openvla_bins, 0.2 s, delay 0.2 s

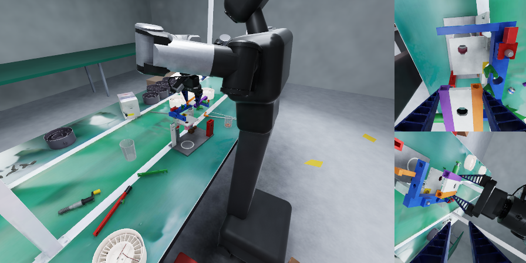R 33 -299 966, -40 82 -40, 12 -39 -91, 30. L -28 -144 900, 3 82 58, -76 -35 54, 65. Camera 644, 0 -83 -56

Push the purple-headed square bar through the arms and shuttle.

128 128 128 128 128 128 73 128 131 131 128 127 128 56
